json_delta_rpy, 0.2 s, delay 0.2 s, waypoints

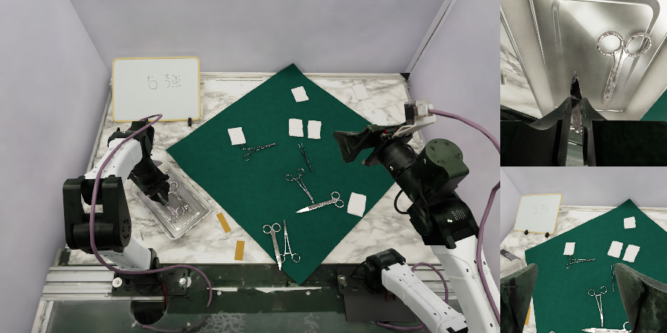R 248 -193 363, 91 40 -6, 37 -88 -28, 88. L 226 293 56, -3 1 -100, 70 -71 -3, 13. Camera -172 45 946, 49 -1 -87, -1 -100 1

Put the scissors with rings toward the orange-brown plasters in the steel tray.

{"right": {"position": {"x": 0.0, "y": 0.0, "z": 0.2}}, "left": {"position": {"x": 1.0, "y": 1.4, "z": -38.1}, "rotation": {"roll": 0.0, "pitch": -0.7, "yaw": -1.9}, "grip": 0.00}}
